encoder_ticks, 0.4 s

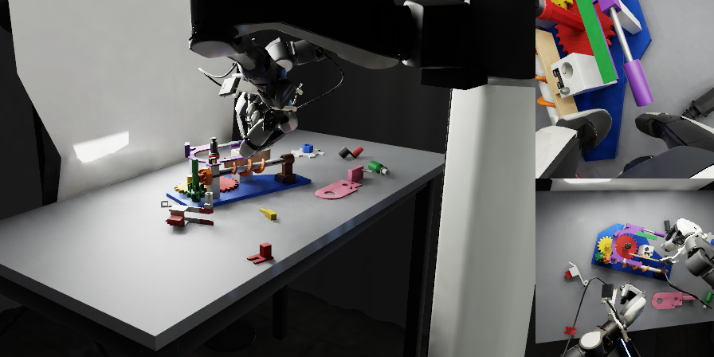R joints -10 -91 96 137 58 -161, 540 -80 85, -20 38 -90, 79 -49 -38, 22, tips -13 -96 79, -12 -48 84, -23 -74 14, -41 -74 7, -58 -73 -5. L joints 26 -47 30 41 9 83, 357 117 138, 39 24 -89, 27 -95 -13, 26, tips 13 -98 78, 13 -46 77, 18 -72 14, 35 -73 4, 53 -71 -3. Camera -527 1046 492, 64 -71 -31, -74 -67 0
1937,1010,3138,3611,2703,219,22,-13,-96,79,-12,-48,84,-23,-74,14,-41,-74,7,-58,-73,-5,2348,1508,2389,2511,2153,2993,26,13,-98,78,13,-46,77,18,-72,14,35,-73,4,53,-71,-3

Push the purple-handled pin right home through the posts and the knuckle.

1937,1010,3138,3611,2703,219,28,-13,-95,79,-13,-49,84,-23,-74,14,-41,-74,7,-58,-73,-5,2531,1575,2332,2499,1956,3219,33,13,-97,78,13,-46,77,18,-72,14,35,-73,4,53,-71,-3
